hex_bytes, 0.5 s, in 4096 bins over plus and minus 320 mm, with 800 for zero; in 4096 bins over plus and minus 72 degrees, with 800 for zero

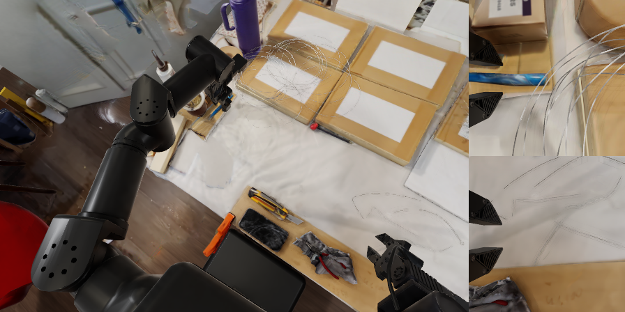R 273 799 -9, 5 95 30, -61 26 -74, 29. L -198 892 527, -17 97 16, 73 23 -64, 35. Camera 915, -15 94 32, 99 16 0

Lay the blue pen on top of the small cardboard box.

800800800800800800B5180180082D800800800AC2
